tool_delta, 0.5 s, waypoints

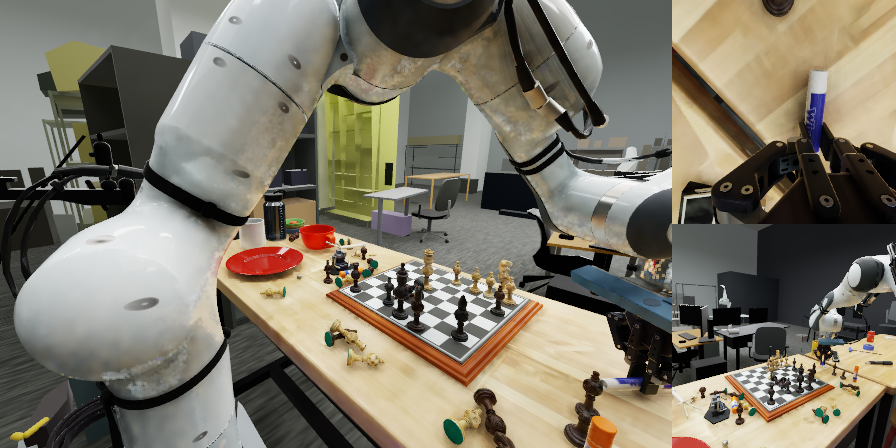R 478 350 357, 0 100 0, -2 0 100, 16. Camera 370, 0 25 97, 100 0 0

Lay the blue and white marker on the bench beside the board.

R503500507500500500484
